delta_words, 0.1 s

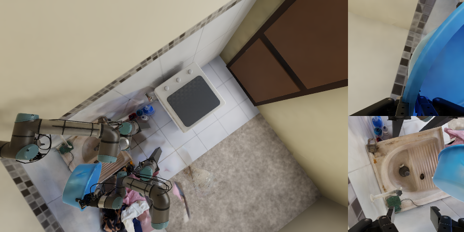R -854 909 -165, -12 97 -20, 36 -15 -92, 62. L -699 1041 -550, -100 5 6, 7 96 28, 9. Camera 1495, 1 100 6, 100 -1 0

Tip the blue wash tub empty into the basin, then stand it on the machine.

R right 0 tipaway 0 close 1 L right 37 up 27 near 25 tipnear 3 ccw 1 tipright 12 close 9
